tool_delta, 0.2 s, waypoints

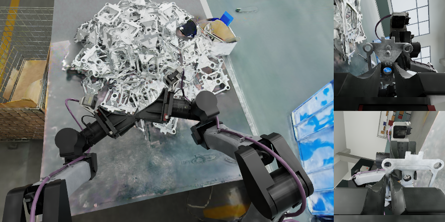R -79 542 256, -99 -10 11, -8 97 23, 7. L -103 582 261, 78 -9 61, 6 -97 -22, 27. Camera 763, 0 90 44, 100 0 0

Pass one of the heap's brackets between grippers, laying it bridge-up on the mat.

R500499500501500499493 L499507501498499502473
